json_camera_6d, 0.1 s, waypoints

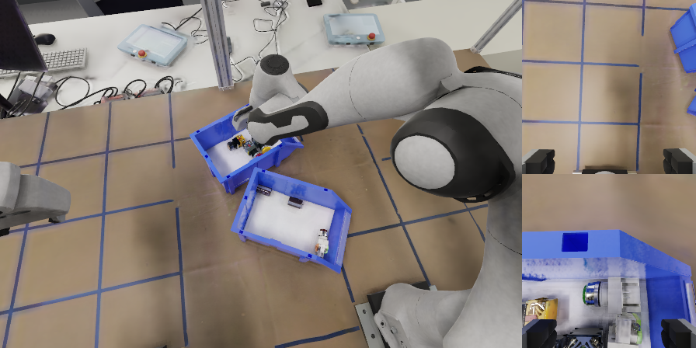R -8 -187 845, -14 26 96, 83 -49 26, 74. L -395 84 413, 2 41 91, 97 -23 9, 78. Camera 799, 0 -41 -91
{"right": {"position": [-0.008, -0.187, 0.845], "rotation": [-0.536, -0.832, 0.146, 0.833, -0.491, 0.257], "gripper": 0.074}, "left": {"position": [-0.395, 0.084, 0.413], "rotation": [-0.244, -0.884, 0.399, 0.970, -0.229, 0.085], "gripper": 0.078}}

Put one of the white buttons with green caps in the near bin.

{"right": {"position": [-0.008, -0.188, 0.847], "rotation": [-0.538, -0.829, 0.157, 0.833, -0.494, 0.249], "gripper": 0.074}, "left": {"position": [-0.395, 0.084, 0.413], "rotation": [-0.244, -0.884, 0.399, 0.970, -0.229, 0.085], "gripper": 0.078}}
